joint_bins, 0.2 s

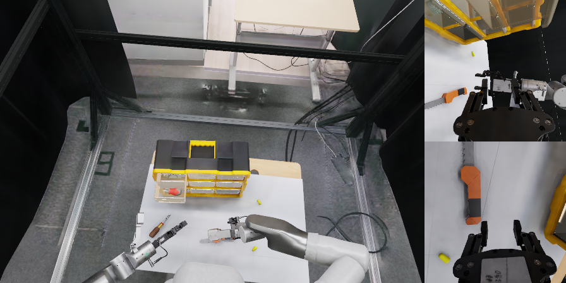R joints 70 44 -103 -118 10 50 32, 330 -69 94, 23 25 -94, 91 29 30, 37. L joints 53 63 2 -129 -106 1 -19, 291 135 219, 70 -69 -18, -7 -32 95, 34. Camera 56 15 1346, 48 3 -87, 10 -99 2

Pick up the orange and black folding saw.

126 123 130 133 136 136 134 139 121 129 132 129 133 136 133 124
